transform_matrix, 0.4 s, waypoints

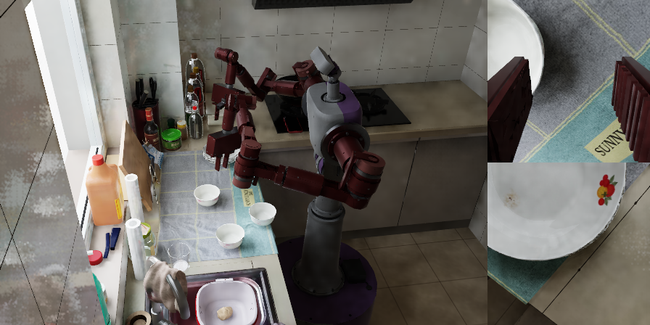R 391 -406 170, 18 21 -96, 65 -76 -5, 92. L 429 -81 139, 17 5 -98, -76 -62 -16, 34. Camera 511 1558 1278, -9 -82 -56, -99 11 0
right matrix: 0.738 0.651 0.177 0.391 0.616 -0.758 0.214 -0.406 0.274 -0.049 -0.961 0.170; gripper: 0.092
left matrix: 0.623 -0.764 0.166 0.429 -0.780 -0.624 0.053 -0.081 0.063 -0.163 -0.985 0.139; gripper: 0.034

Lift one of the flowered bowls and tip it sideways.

right matrix: 0.738 0.651 0.176 0.391 0.617 -0.758 0.214 -0.406 0.273 -0.049 -0.961 0.170
left matrix: 0.500 -0.826 0.259 0.432 -0.866 -0.475 0.158 -0.051 -0.008 -0.303 -0.953 0.119
